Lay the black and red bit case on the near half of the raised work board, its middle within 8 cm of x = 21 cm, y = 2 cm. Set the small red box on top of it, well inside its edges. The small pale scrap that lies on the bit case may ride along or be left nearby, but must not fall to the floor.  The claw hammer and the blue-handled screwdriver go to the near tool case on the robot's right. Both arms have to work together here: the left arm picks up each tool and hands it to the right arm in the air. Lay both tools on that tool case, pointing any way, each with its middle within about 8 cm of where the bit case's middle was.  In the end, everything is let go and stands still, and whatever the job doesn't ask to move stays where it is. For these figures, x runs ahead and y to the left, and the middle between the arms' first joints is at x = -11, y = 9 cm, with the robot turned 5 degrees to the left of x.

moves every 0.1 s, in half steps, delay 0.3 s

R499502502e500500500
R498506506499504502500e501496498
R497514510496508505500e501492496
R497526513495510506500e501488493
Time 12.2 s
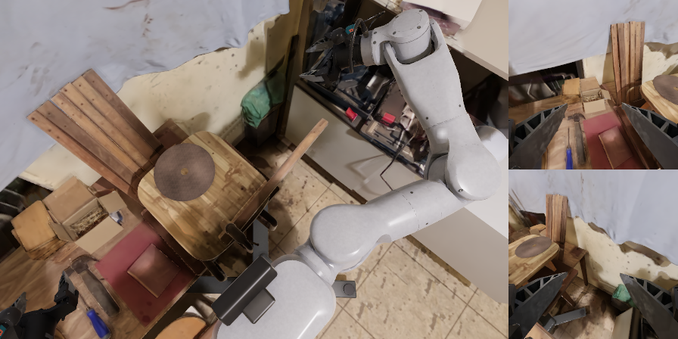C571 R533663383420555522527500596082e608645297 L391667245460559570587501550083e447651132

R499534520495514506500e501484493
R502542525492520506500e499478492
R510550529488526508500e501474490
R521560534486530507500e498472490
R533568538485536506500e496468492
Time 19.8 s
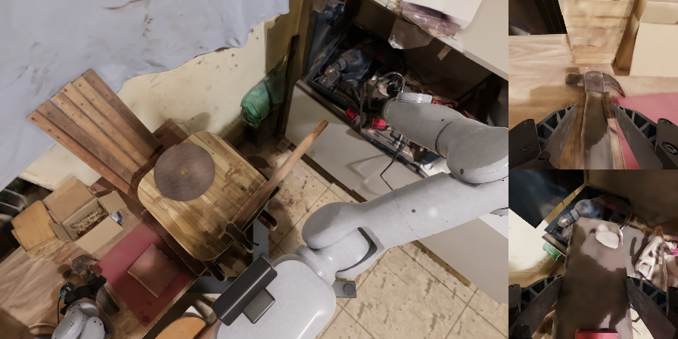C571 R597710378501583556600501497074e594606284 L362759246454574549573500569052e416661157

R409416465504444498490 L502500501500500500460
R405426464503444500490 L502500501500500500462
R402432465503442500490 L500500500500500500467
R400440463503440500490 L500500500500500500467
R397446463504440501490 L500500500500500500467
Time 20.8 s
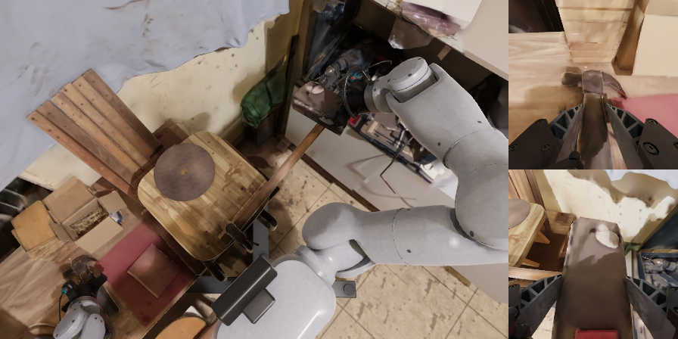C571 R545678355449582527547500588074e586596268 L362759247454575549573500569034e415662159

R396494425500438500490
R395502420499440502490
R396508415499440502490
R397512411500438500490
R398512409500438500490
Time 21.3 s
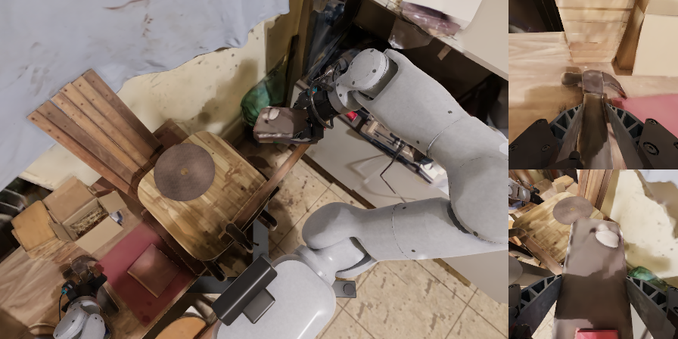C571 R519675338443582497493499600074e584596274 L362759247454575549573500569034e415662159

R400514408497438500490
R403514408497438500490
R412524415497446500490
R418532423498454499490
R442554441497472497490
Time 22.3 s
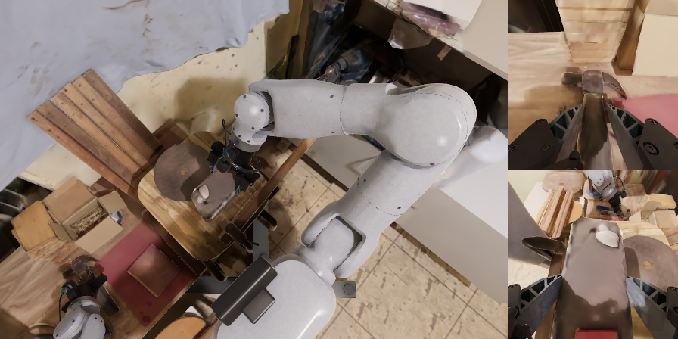C571 R479690302462582457424499566074e563595302 L362759247454575549573500569034e415662159

R501520496
R501506496
hold
hold
R500500497500500500514 L503474500
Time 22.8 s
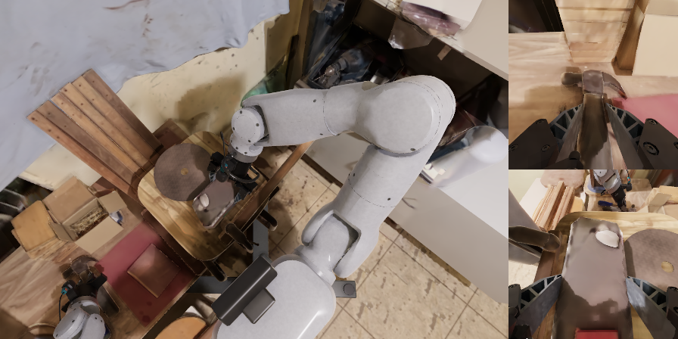C571 R479698301462582457424499565074e559596306 L362759247454575549573500569034e415662159

R500500497500500500510 L504448498
R498500499500500500508 L503412505505500504490
L504392511505502507490
R505494504 L520380517508510506490
R508484509 L532370521509514508490
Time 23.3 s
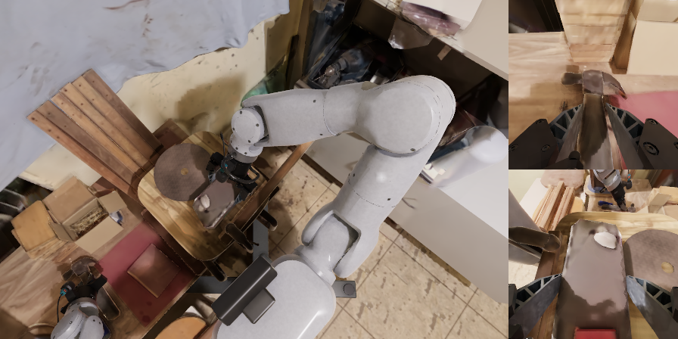C571 R478698300462582457424499565082e559596306 L364752246455576548573500568034e418659154

R510474513 L542364525511516509490
R511468517 L546362529511518509490
R512464520 L550368534511522509490
R512464523500504503500 L552370538512526510490
R515464526499508502500 L561378549512534507490
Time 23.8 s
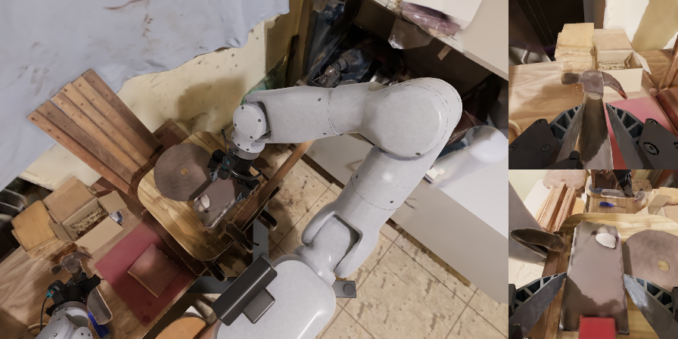C571 R481693302463582456424500565082e562596304 L375723250460572556581500559034e427652145

R517462527499510502500 L565384557512540507490
R519460534500516503500 L568396568512548507490
R520456538499520504500 L573408577510554506490
R522454542499524504500 L575420584510558503490
R525452545499526504500 L576428587510560503490
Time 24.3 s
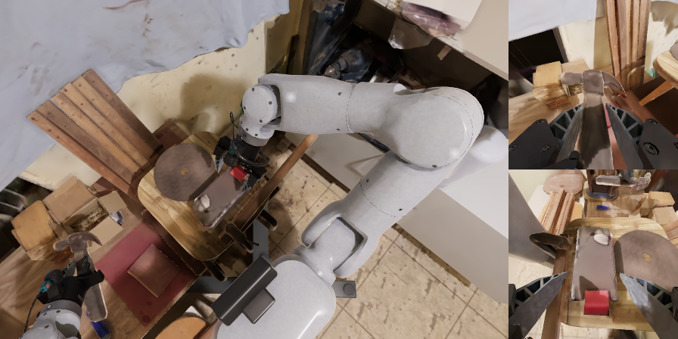C571 R485685307460581458428500569082e567595299 L391698260476566571595499532034e430651142

R528452544498526506500 L580436588509560502490
R527452546498526506500 L586440588507560501490
R526454543499526504500 L594446587504560501490
R525456542500524503500 L598450585502560501490
R523460538500522503500 L608458580499560504490
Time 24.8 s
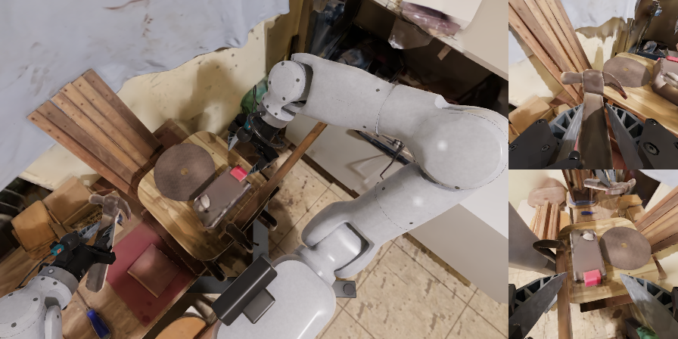C571 R492673318448578466446500584082e577595290 L415681283522561576596499473034e415654160

R520464535499520504500 L610468577498558506490
R518470528500516503468 L617476572494554508490
R516474524500514503468 L618482568494552510490
R513480519500510503481 L622486566494552513490
R511486515500508500500 L621490565494550513490e534440649
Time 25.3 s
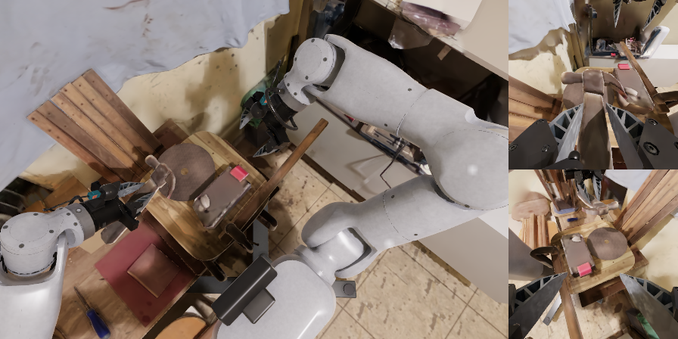C571 R497663327440576475462500592070e581595284 L442674302555565552570499429034e404651194

R506492508 L613490561495540512490e545446630
R502498504 L603490558497530510490
L594492553498520506490
L587494549500512503490
L567494538
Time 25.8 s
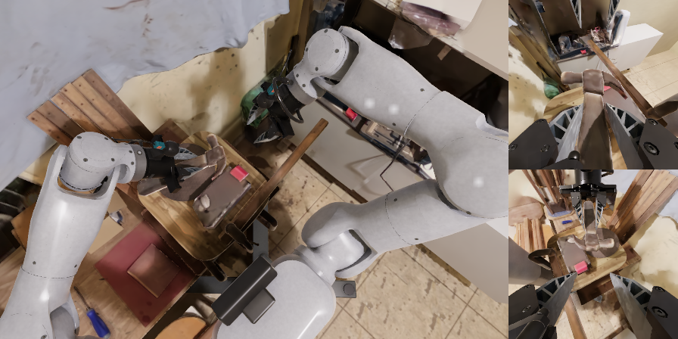C571 R499660329438576479467500594051e582595282 L468673316563573527540500408034e409641225

L551494530
L526490516
L509490505
L502490501
L502490501
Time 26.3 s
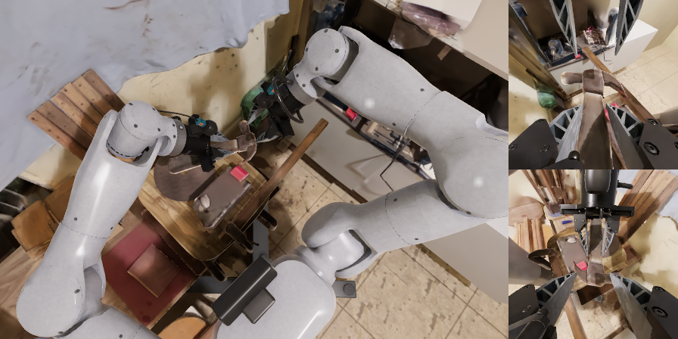C571 R499660330438576479467500594051e582595282 L485673326563575521533500405034e419639241

L502490501
L502494501
hold
hold
hold
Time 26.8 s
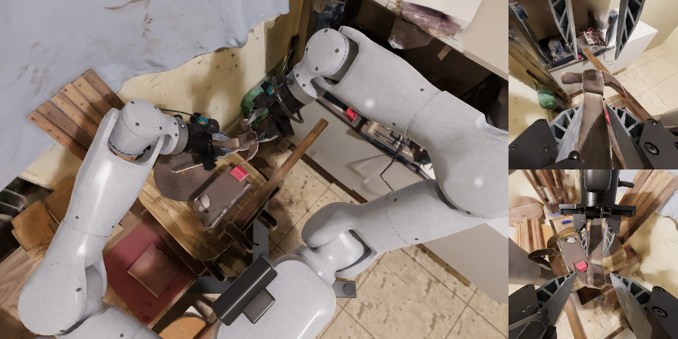C571 R499660330438576479467500594051e581595282 L486672326563574522533500405034e419639241

R485516496500502500500
R470532493500504500500
R466542484
R469544484497500500500
R473542485
R479538485
R486520488500498500460
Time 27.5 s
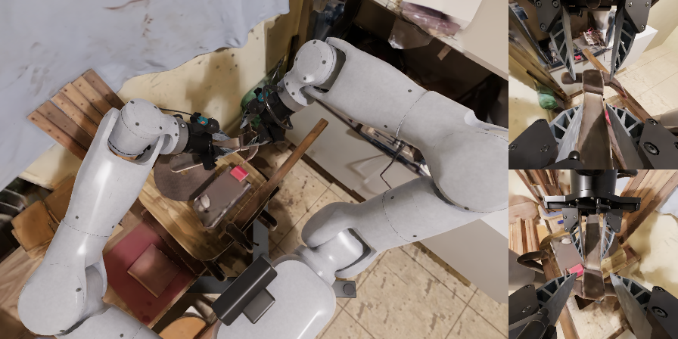C571 R492667329437576481470499596051e580595284 L486672326563574522532500405034e419639241

R494506492500498500460
R498502496500500500464
R500500497500500500466
R500500497500500500466
R500500497499498502466
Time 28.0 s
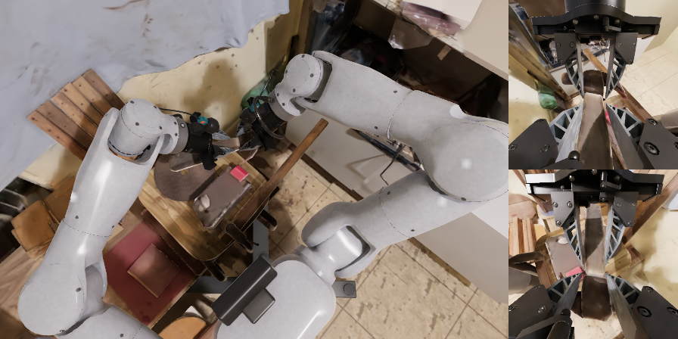C571 R490672328437576481470500595036e578595287 L486672327563574522533500406034e419639241

hold
hold
hold
hold
L501500498500500500518
L500500500500500500518
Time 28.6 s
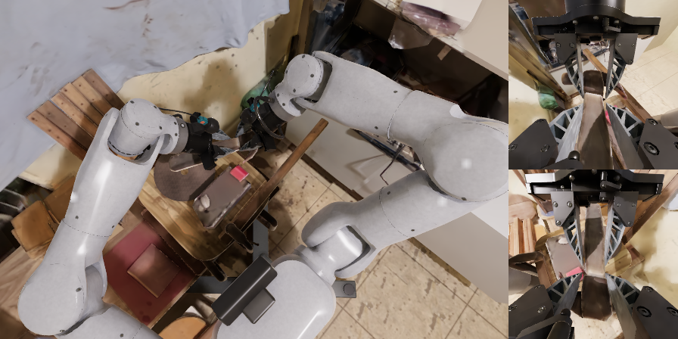C571 R490672327437575480470500595035e579595287 L486672326563574522533500405034e419638241

L499500502499500502515
L496506502
L496508502
L497506500
L497504500
hold
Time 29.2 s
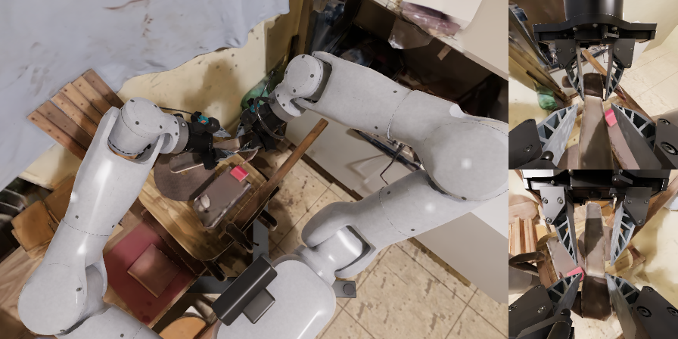C571 R490672327437575480469500595035e579595287 L486671326563574521532500405051e419638242

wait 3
R524502509 L490488497
R548504517 L480476493
R581504534500516500490 L464460490
R600502545500528500490 L456450487503498500500
R602500552500544500490 L440456478504488495500
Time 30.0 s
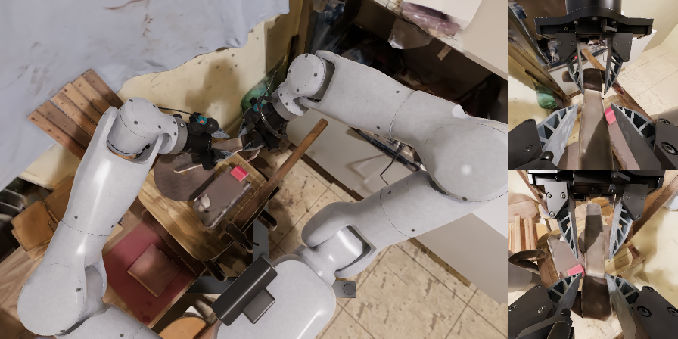C571 R495673329438575480469500595035e580595285 L484670325563575521532499405051e418637240

R594498556500558500490 L428464468505478494500
R591496553500564500490 L420484459505470491500e447506401
R594498550500564500490 L422500453506466490500e448518388
R595502549501562498490 L416512450505462491500
R596508547501562498490 L420510449507462488500
